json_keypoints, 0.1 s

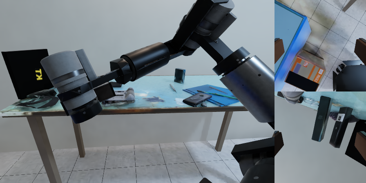R 608 -166 101, 92 -31 -23, 24 93 -27, 74. L 538 428 217, 31 -2 -95, -4 -100 1, 74. Base. Head -36 22. Camera 110 -26 291, 75 -55 -37, -59 -81 0
{"right": {"points": [497.3, -129.6, 128.0, 597.0, -209.8, 113.5, 619.5, -122.6, 87.8]}, "left": {"points": [500.8, 430.7, 331.4, 536.4, 381.0, 217.9, 539.9, 475.0, 216.9]}, "base": [0.0, 0.0, 0.000], "head": [-0.627, 0.383]}

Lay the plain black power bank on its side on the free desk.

{"right": {"points": [508.8, -120.5, 145.6, 605.0, -199.6, 112.6, 632.9, -109.8, 112.5]}, "left": {"points": [500.8, 430.6, 331.2, 536.4, 381.0, 217.7, 539.9, 475.0, 216.7]}}
